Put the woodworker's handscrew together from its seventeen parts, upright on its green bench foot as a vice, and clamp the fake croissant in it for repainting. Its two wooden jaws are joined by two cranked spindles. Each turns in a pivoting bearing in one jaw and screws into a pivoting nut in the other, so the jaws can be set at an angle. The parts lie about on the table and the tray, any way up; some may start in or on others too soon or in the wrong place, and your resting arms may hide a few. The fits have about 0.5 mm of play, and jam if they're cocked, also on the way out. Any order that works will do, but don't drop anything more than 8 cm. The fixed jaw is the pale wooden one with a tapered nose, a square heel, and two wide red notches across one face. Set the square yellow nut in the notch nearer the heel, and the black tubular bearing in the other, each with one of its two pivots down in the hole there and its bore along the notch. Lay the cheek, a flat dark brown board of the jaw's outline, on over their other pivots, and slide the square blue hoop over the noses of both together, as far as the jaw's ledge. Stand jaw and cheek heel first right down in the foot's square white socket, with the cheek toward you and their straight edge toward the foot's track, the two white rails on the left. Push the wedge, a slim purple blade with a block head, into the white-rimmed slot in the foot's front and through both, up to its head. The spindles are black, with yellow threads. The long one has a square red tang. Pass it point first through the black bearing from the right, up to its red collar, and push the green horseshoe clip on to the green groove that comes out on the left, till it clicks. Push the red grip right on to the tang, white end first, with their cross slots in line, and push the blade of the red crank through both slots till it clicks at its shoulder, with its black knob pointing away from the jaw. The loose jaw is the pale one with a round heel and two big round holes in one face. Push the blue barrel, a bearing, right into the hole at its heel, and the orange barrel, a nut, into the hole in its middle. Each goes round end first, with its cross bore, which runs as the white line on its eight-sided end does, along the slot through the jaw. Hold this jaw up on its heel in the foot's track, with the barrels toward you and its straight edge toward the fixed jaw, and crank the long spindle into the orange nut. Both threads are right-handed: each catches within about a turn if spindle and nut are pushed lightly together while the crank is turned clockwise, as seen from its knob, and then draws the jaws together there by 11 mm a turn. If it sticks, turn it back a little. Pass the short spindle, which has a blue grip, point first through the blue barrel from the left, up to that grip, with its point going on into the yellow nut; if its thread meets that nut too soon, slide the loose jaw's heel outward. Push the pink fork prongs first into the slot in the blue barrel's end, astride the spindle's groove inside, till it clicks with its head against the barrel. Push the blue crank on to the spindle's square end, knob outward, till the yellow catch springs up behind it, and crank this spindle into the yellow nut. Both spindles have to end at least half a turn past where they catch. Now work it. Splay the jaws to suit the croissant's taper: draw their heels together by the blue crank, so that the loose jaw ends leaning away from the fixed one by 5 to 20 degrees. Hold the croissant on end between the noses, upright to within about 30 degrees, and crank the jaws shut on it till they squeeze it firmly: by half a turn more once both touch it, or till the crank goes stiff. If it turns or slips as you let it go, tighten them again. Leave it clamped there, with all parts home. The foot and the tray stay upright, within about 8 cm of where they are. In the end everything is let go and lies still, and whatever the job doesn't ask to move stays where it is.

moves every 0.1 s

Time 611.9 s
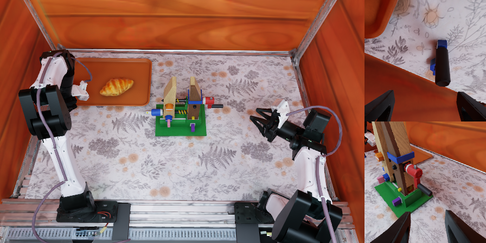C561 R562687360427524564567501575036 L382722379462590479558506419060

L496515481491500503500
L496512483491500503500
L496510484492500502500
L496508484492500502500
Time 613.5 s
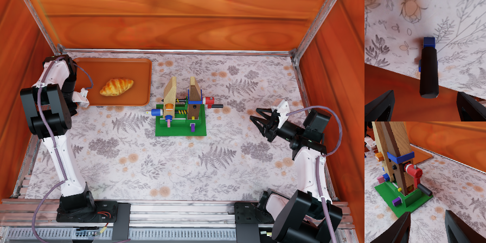C561 R562687360427524564567501575036 L380726374459587472557500418060

L500498501
L500498501
L500498501
L500498501
L500498501
L500498501
L500498501
L500498502
L500498502
L500497502
L498503500
L495509497501501501500
L492516495
L490518499503502501500
L489514505505503502500
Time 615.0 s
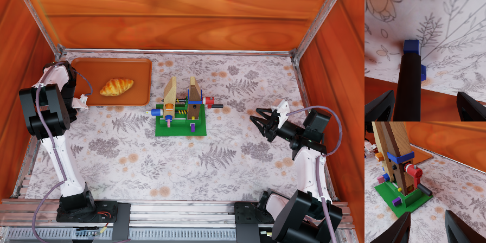C561 R562687360427524564567501575036 L380730370461586468559496419060

L490511508506504502500
L491508509506504502500
L491507509505504502500
L491507509505503502500
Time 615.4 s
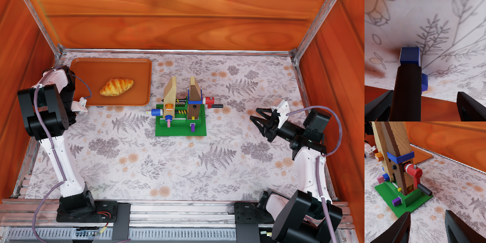C561 R562687360427524565567501574036 L378734369460587470558498419060

L492505509504503502500
L493506508503503502500
L493506507503504501500
L493507506503503501500
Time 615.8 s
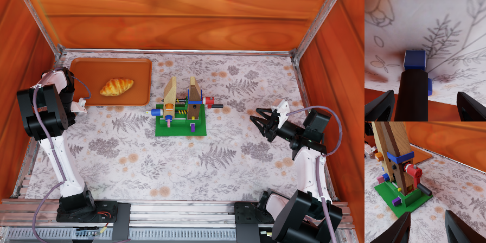C561 R562687360428524565567501574036 L376736369460587471558499419060

L494506506502503501500
L495503508503503501500
L497502509503503501500
L497502508502503501500
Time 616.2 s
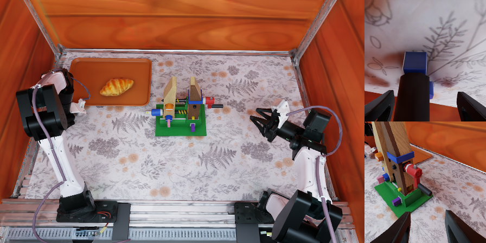C561 R562687360428524565567501574036 L376737369460587471558500419060

L497502507502503501500
L497501507502503501500
L498501506502503501500
L498501504
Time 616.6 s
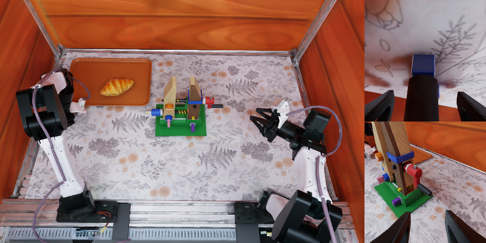C561 R562687360428524565567501574036 L375737370459587473557501418060

L499501502
hold
hold
hold
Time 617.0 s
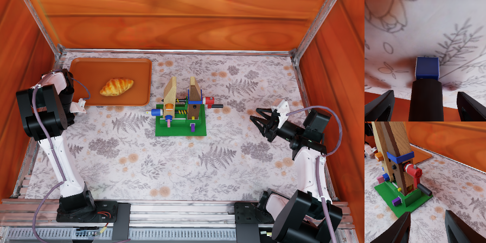C561 R562687360428524565567501574036 L375737370458587474556502417060

hold
L501499500500500500460
L501499500500500500460
L501499500500500500460
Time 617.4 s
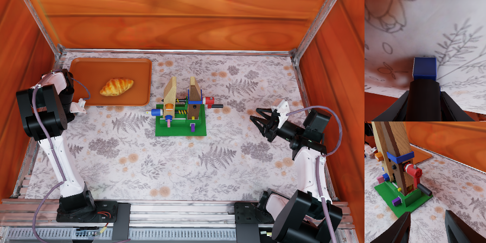C561 R562687360428524565567501574036 L375737370458587474556502417026

L501499500500500500475
L501499500500500500476
L500499500500499500476
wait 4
L500494500
L500490500
L501478500
L501467500
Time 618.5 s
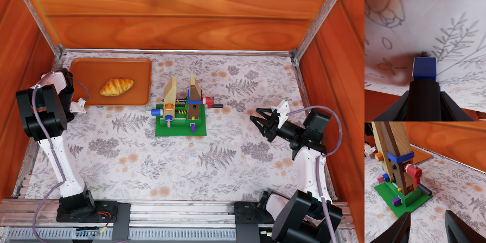C561 R562687360428524565567501574036 L375735370458587474556502417026

L505462501502502498490
L509464500503503495490
L519476499505507490490
L528488500507511485490
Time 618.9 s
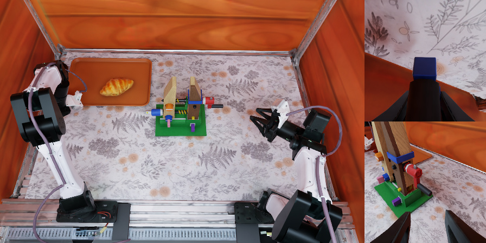C561 R562687360428524565567501574036 L376724371459589480554506416026

L536498501509514481490
L540505506512516479490
L542508514515517478490
L542508518517517478490
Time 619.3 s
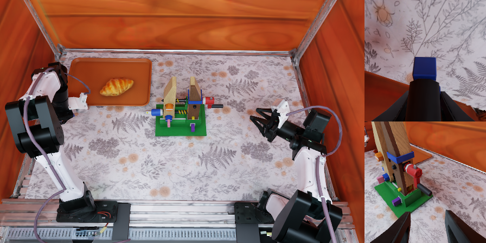C561 R562687360428524565567501574036 L385723368473596492544505411026

L542506520518518478490
L543505521519518478490
L544504522520518478490
L544503522520518478490
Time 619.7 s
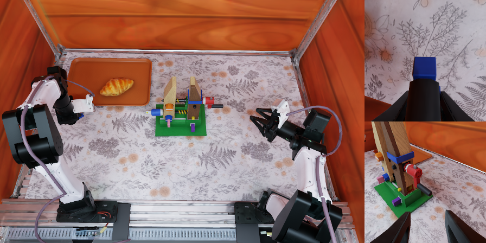C561 R562687360428524565567501574036 L395724370490599508533510406026

L545501522520518477490
L545500523521519477490
L546498522521519477490
L546497522522519477490
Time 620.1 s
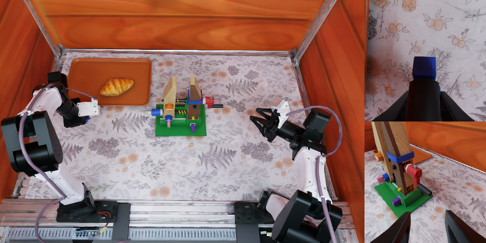C561 R562687360428524565567501574036 L406726371511597520522518404026

L546496522522518477490
L546494522522518477490
L546493521523519476490
L546491521523519476490
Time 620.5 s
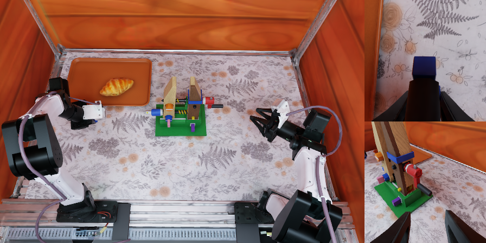C561 R562687360428524565567501574036 L416727373531590531514528405026

L547489520524519476490
L547487519524519476490
L548487518524519476490
L548486517524519476490
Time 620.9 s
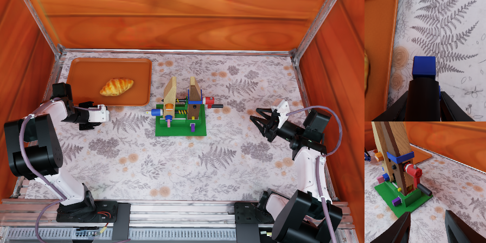C561 R562687360428524565567501574036 L427726375551577538507540409026

L547487516523519475490
L547489514522519475490
L546492512521520475490
L546493509521520475490
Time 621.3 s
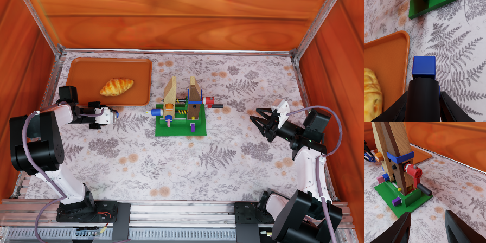C561 R562687360428524565567501574036 L438725378569560541503554416026

L545492508520519476490
L542490506519517478490
L534489505516513482490
L529489504512510485490
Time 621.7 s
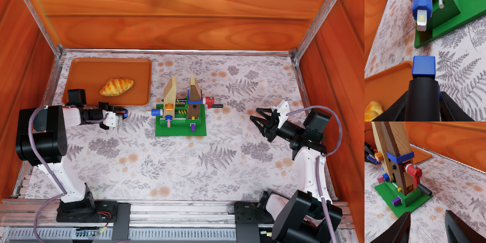C561 R562687360428524565567501574036 L448724380581544539501565424026

L525491502508507487490
L524494500505507489490
L521497498503506490490
L519498498502506491490
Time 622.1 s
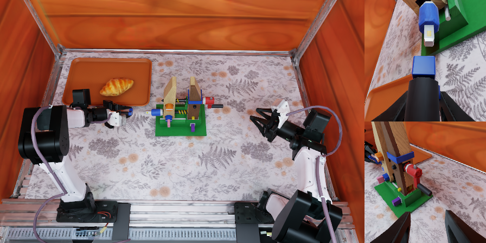C561 R562687360428524565567501574036 L452722381583540539502569427026

L515499497501505492490
L516500497501505492490
L516500496500505492490
L517501496500505493490
